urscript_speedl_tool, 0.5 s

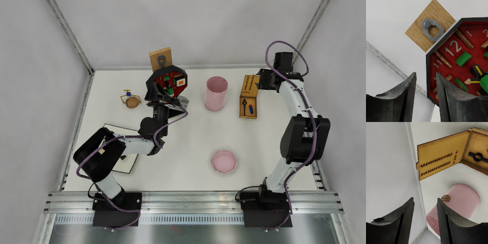R 320 770 651, 9 75 65, -9 66 -75, 30. L -124 659 537, 7 -41 91, 63 72 28, 28. Camera 970, -3 87 49, 100 3 0

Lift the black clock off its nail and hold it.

speedl(in_tool([0.000, 0.000, 0.000, 0.00, 0.00, 0.00]), a=5) # right
rq_move(166) # right
speedl(in_tool([-0.018, -0.001, 0.023, -0.01, 0.00, -0.01]), a=5) # left
rq_move(173) # left
